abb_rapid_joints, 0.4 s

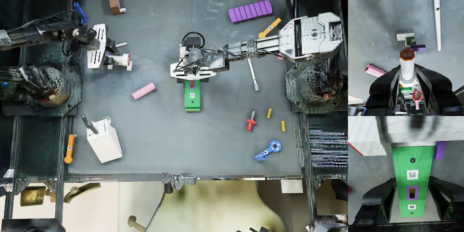R joints -4 25 6 -4 58 90, 34 -32 17, 6 0 -100, 0 -100 0, 54. L joints 34 -22 58 -19 39 -128, 98 236 66, -3 -34 -94, 100 -9 0, 21. Camera -291 28 1039, 18 1 -98, -1 -100 -1
T_ROB_R: MoveAbsJ [-4.0,24.8,6.0,-4.1,58.0,89.6], vmax, fine, tool0;
T_ROB_R: g_MoveTo 53.8;
T_ROB_L: MoveAbsJ [33.9,-22.3,57.6,-18.7,38.6,-128.1], vmax, fine, tool0;
T_ROB_L: g_MoveTo 21.3;

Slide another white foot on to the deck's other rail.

T_ROB_R: MoveAbsJ [-3.9,22.6,4.2,-4.0,62.4,84.4], vmax, fine, tool0;
T_ROB_R: g_MoveTo 12.7;
T_ROB_L: g_MoveTo 0.0;
